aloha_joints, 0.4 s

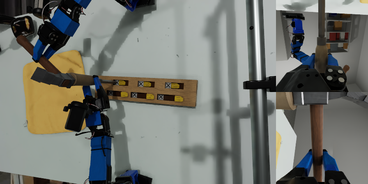R joints 41 -34 28 4 2, 167 -92 300, 60 80 3, 0 -4 100, 16. L joints -21 11 11 -20 93, 93 -32 177, 23 -97 -5, 97 24 -1, 29. Camera -273 -21 699, 38 2 -93, -92 -3 -38
[-0.366, 0.190, 0.199, -0.344, 1.622, 0.25, 0.709, -0.587, 0.492, 0.062, 0.035, 0.14]

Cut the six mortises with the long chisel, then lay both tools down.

[-0.365, 0.172, 0.172, -0.283, 1.625, 0.00, 0.721, -0.590, 0.336, 0.231, -0.075, 0.00]
